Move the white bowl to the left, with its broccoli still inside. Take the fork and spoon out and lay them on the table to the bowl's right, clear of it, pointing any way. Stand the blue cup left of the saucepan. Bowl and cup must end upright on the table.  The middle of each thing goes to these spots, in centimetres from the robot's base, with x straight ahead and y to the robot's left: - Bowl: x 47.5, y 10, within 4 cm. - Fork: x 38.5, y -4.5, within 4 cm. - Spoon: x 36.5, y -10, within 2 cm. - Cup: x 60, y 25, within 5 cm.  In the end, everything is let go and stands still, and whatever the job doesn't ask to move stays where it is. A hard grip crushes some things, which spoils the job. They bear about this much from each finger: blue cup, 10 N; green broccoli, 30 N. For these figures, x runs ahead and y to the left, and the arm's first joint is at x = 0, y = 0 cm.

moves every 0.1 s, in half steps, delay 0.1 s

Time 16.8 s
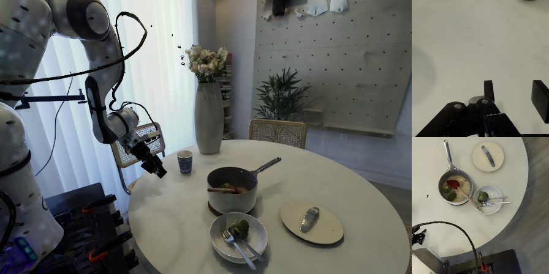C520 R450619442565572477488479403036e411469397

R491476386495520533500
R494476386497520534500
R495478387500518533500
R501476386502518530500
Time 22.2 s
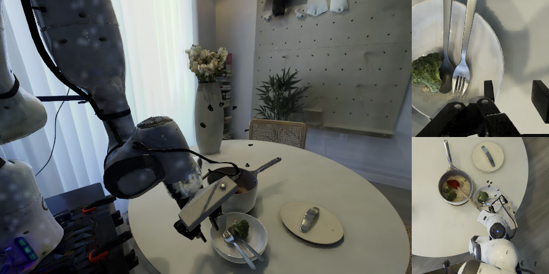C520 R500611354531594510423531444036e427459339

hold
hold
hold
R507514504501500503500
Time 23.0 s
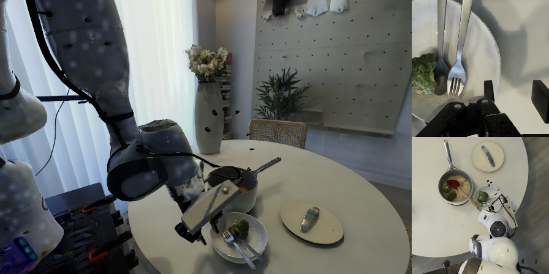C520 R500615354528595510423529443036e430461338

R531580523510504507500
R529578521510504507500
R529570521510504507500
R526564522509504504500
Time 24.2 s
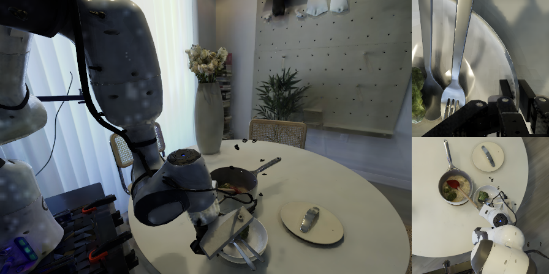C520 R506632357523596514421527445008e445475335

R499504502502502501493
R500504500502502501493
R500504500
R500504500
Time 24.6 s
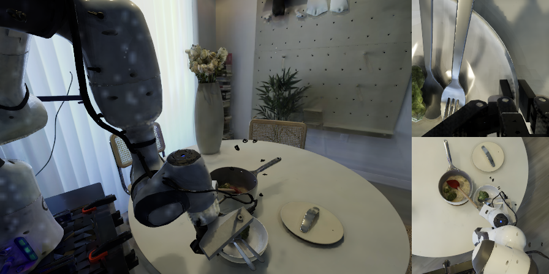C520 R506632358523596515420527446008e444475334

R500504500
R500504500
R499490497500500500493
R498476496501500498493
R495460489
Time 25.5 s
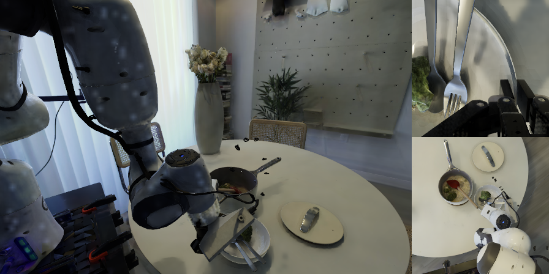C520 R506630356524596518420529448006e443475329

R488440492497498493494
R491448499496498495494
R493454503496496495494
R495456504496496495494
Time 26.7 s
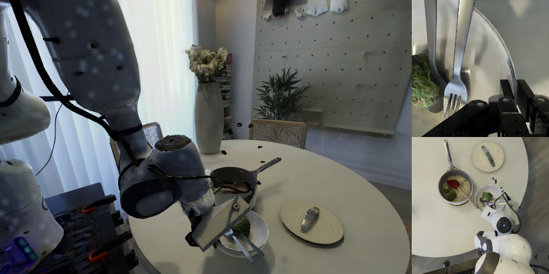C520 R504621355526595516421530446006e436468328

R503508502
R505508503
R505508503
R505508503
R505508503
R506506502
R508504503
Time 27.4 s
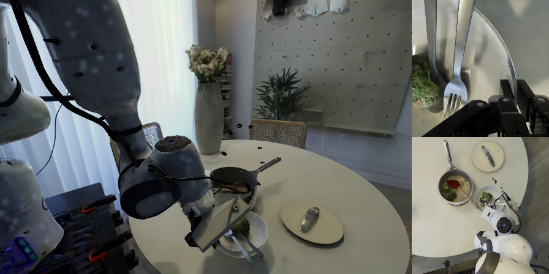C520 R503622355525595517421530446006e436468328

R507500500
R506500502
hold
hold
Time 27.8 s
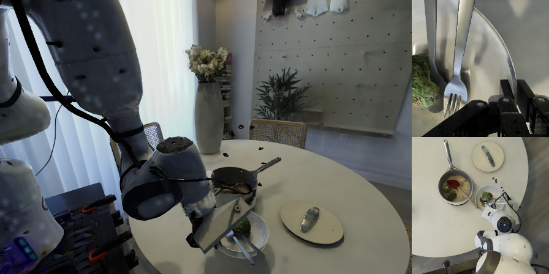C520 R504622355525595517421530446006e436469328

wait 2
R493498503500506500494
R491498503500512500494
R480498506500522500494
R470498506498530499494
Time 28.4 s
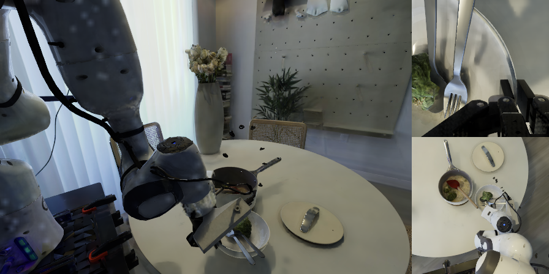C520 R504622355526595517420531449006e437469329

R457496507498540499494
R448492509497548501494
R442484512497552501494
R438480514496556499494
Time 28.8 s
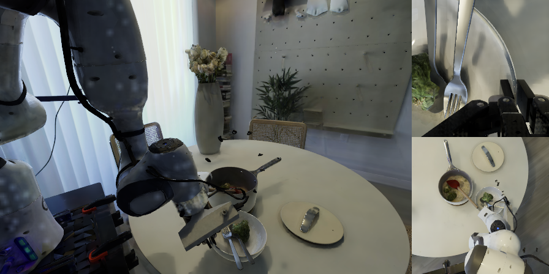C520 R500625358528595513411530465006e439469340

R434476517497556498494
R429474520495556497494
R426474525497556498494
R426474528496558499494
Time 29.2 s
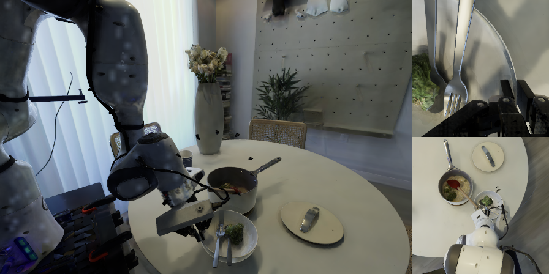C520 R492625364530595505405530491006e437467355

R426474533496558499494
R428474534495558497494
R428476541497556498494
R425476544497556498494
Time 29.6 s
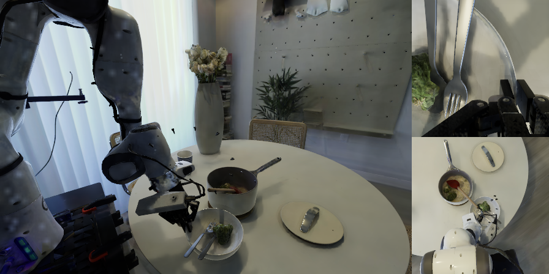C520 R482625372529595495406530517006e431466372

R428478548497554501494
R430478552497552501494
R447480544500542500494
R454482551501532498494
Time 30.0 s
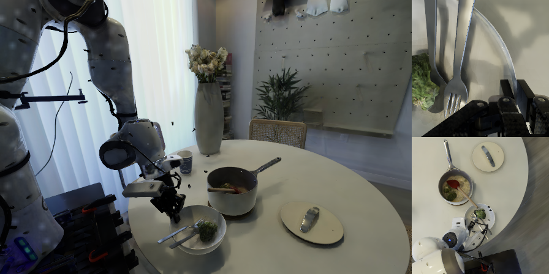C520 R471624381527595486414531540006e417466388

R456486552501524498494
R455488554500522500494
R468492538498516499494
R471494543498512496494
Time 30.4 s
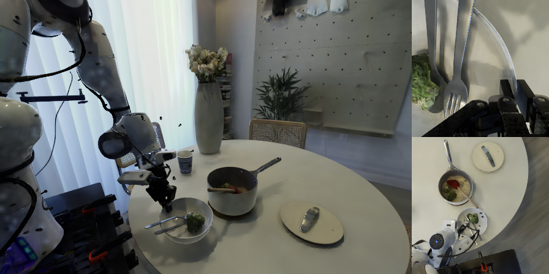C520 R462622392524596485418529550006e399466398

R475494546496508495494
R474494555498506496494
R483494541498504496494
R484494547e415524521
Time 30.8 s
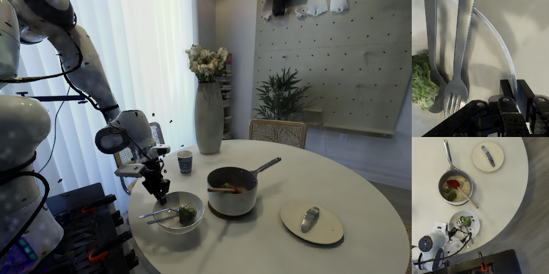C520 R456622402524596484420529553006e384468403

R486494551e417526517
R485492562
R493492551
R496494557496502495494
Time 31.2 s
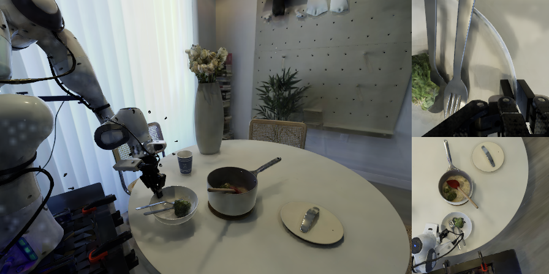C520 R451622412524596484420528553006e373470405

R499494559496502495494
R499492571e446530513
R504492555e460524510
R508492560
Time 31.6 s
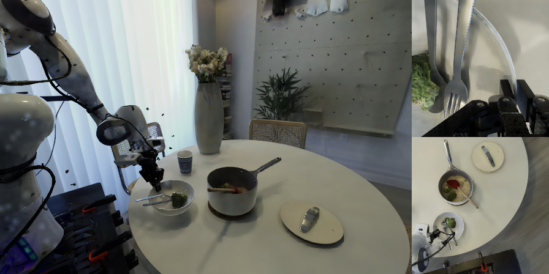C520 R447623423524596484420529553006e365474406

R512492565
R514490576
R518490560
R520494564
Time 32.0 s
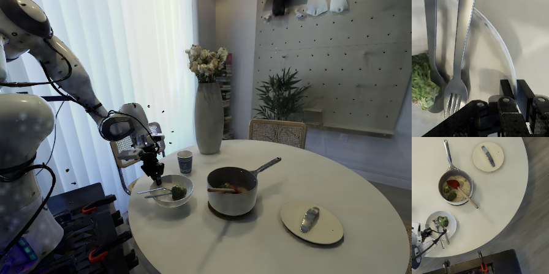C520 R446623434525596484421529553006e362477408

R524500559
R523500556
R523512541
R523522527
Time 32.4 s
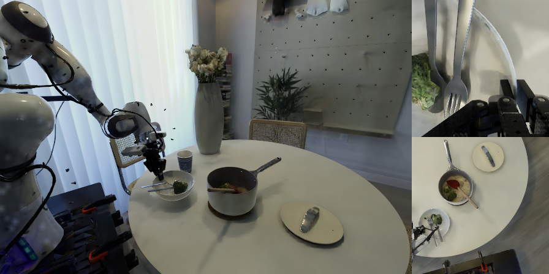C520 R446624444525595484421530553006e360481411

R523528513
R519530503e519526522
R517526499e521520519
R514520500
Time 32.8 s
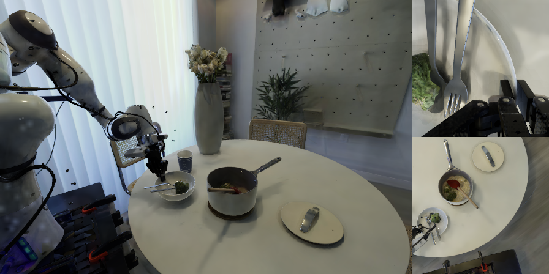C520 R447628447526595483421531553006e360486414

R516514501
R516512501
R514512500
R513512499
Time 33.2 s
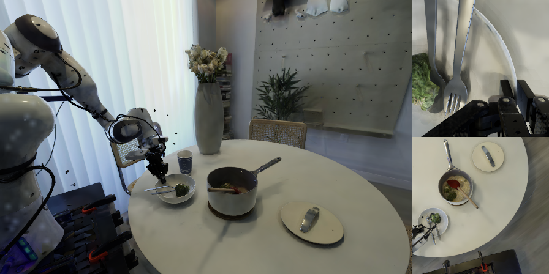C520 R447630447526595482421531553006e361487415

R511512498
R511510498
R512508496
R512506496
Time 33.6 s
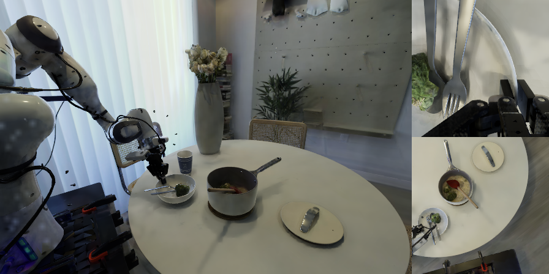C520 R447631447526595482421531553006e362488416

R512506496499500502530
R511506495499500502530
R508504496499500502528
R501502498501498503519
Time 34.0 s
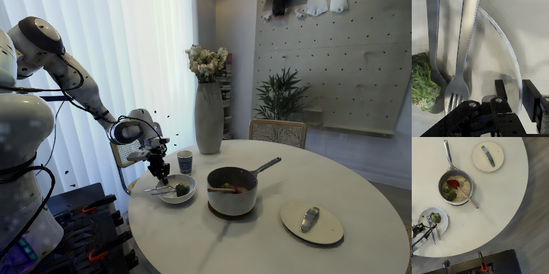C520 R449632447526595482422532554021e363489416

R496502499501498503510
R492500502
R492500502
R494498501
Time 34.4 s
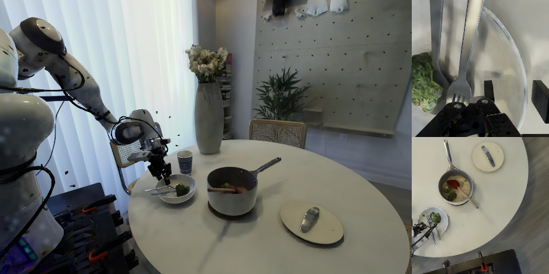C520 R449632447526595482421531553036e363489417

R496498499
R497496501
R497496501
R497496501
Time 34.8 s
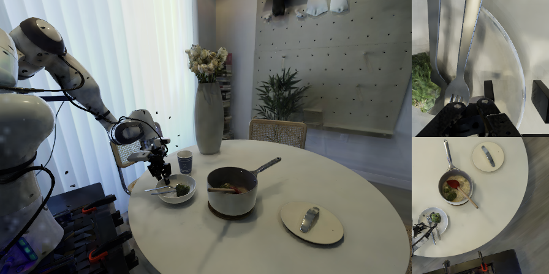C520 R449632447525595482421531553036e363489417

R497496498
R497496498
R497496498
R497496498
R497498498
hold
R499498497
R499498497
R501498496
R501498496
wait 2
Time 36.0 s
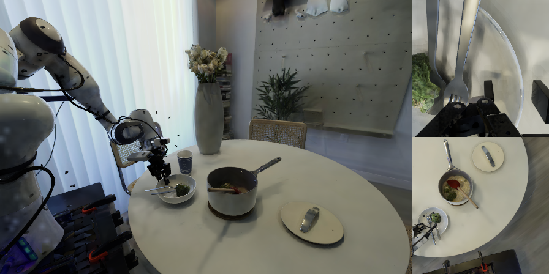C520 R449632447525595483421531553036e363489416

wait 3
R496488502
R492474504
R488446507500500500493
R486424507500500500493
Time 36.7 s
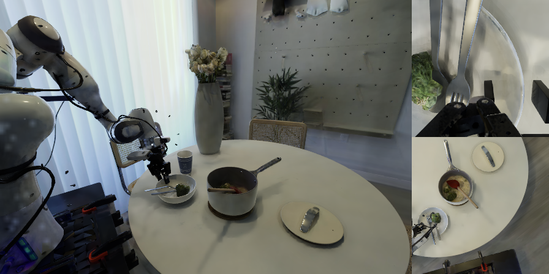C520 R449630447525595483421531553035e362487415

R497414498498500499495
R508410488
R514428483e509442461
R515444481e516450468
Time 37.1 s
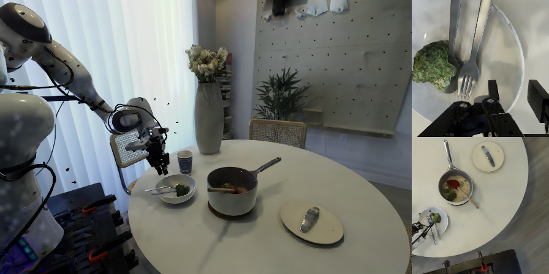C520 R449618448526595483420531552029e358481410

R509466487
R503482495
R500492500
R499496504
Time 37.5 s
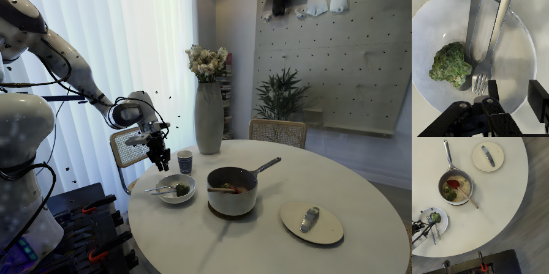C520 R450613445524595483420530552029e360476407

R502496504
R503496507
R503496507
R503498507
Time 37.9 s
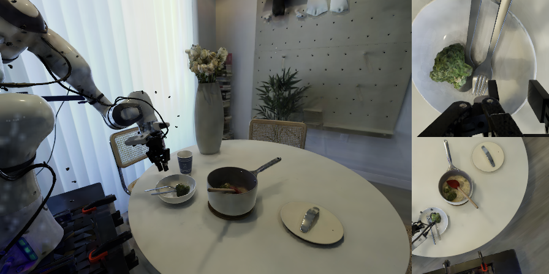C520 R450613445525595482421531553029e360476407

R503498507
R503498507
R504498505
R504500505
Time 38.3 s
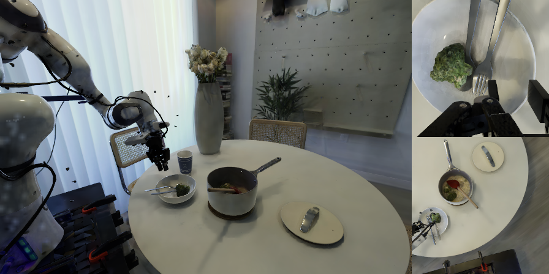C520 R450613445526595482421531553029e360476406

R503500502
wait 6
R503502492501502506500
R501502484502504511500
R495504468503510521500
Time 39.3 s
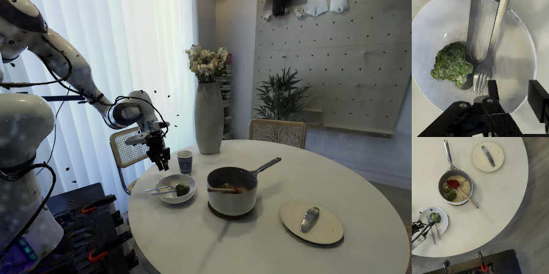C520 R451613445525595482422531554029e361475406

R486506455505514529500
R479508445506516538500
R473508446507516540500
R469508453508514539500
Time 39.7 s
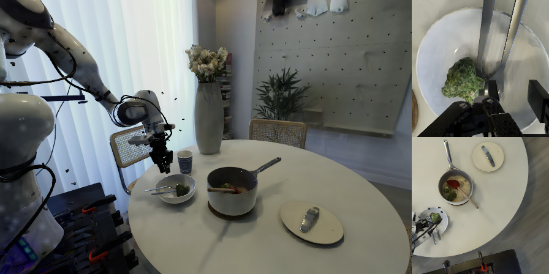C520 R453613439516597480424524560029e367473406

R466506464509512534500
R465508472509510530500
R464508479508508524500
R467510481507506522500
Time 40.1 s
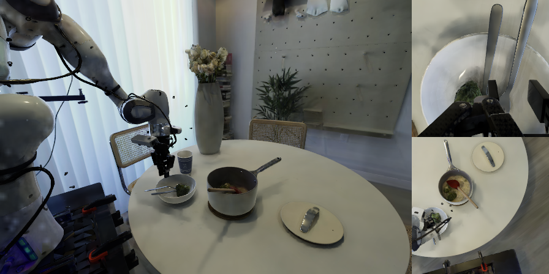C520 R453613432501598482426513566029e376469404

R468510484507504519500
R469510485507504519500
R472508484506504520500
R473508487505504518500
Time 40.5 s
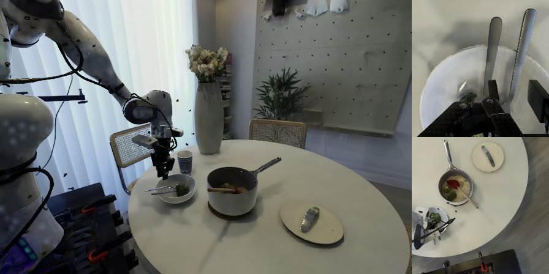C520 R451613430495598483427508568029e379467402

R477506492505502515500
R477506499505502511500
R476506503504500508500
R475506505504500508500
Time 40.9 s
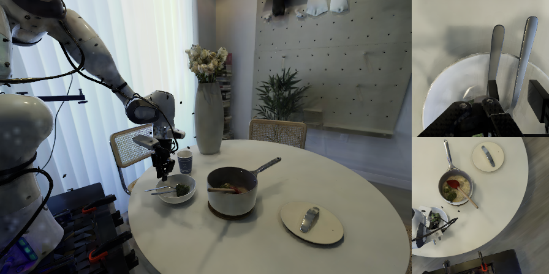C520 R451613428491598484428505569029e381467402

R476508503504500508500
R481506500503500507500
R488504497
R495502497
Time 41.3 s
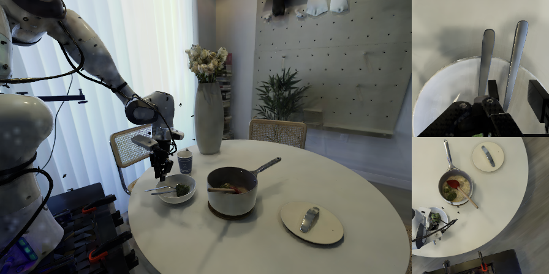C520 R449614429488598485428502569029e381467402

hold
hold
hold
hold
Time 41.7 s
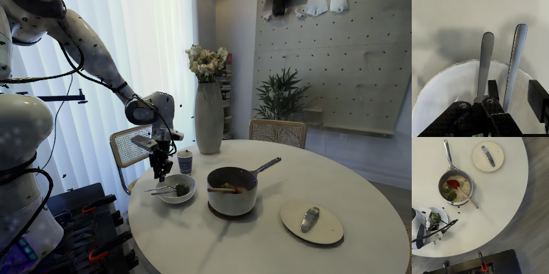C520 R448614428487598486428501569029e381466402

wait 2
R504508505502504501500
R506514509502508504500
R514528519503516507500
R523538530502522511500
R530554534500524512500
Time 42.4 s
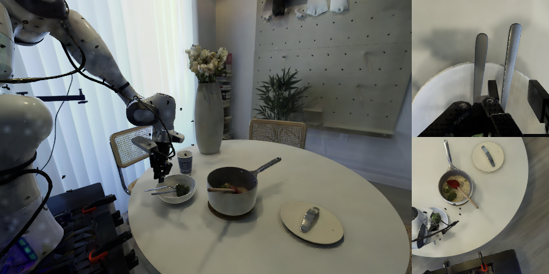C520 R447616430483598489432497573029e383467403

R537570534498522511500
R532576521491512503500
R522578510485500497500
R513570502482494495500
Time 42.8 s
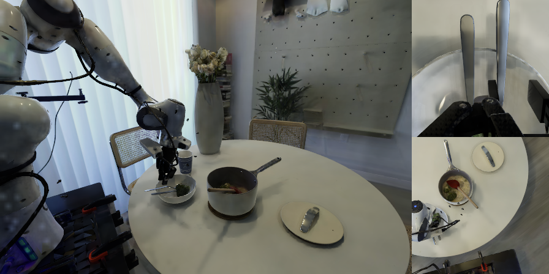C520 R450622434476597493440491579029e389473407

R509562501481490492500
R509546501486494493500
R513530499489498495500e493534524
R513520499492500495500
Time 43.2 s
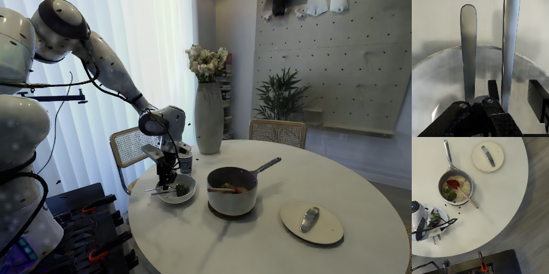C520 R450629434478597487437496577029e389479412

R513514499492502495500
R511512498493502496471
R512512496492502495471
R511512495493500496473
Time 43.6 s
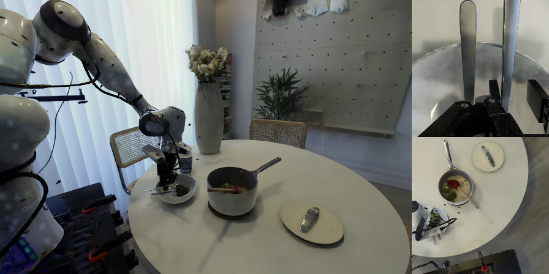C520 R450629435478597487437496577022e389480413

R509510494493500496483
R505508496495498497491
R505508496495498497491
R505508496497498498491
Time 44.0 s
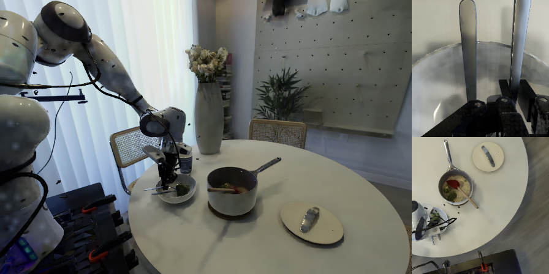C520 R451630434479597485437498578009e389480414

R505508496
R503508495
R503508495
R503508495
R503494495501498496491
R502482494503498492491
R500458493507498486491
R498434492512498482491
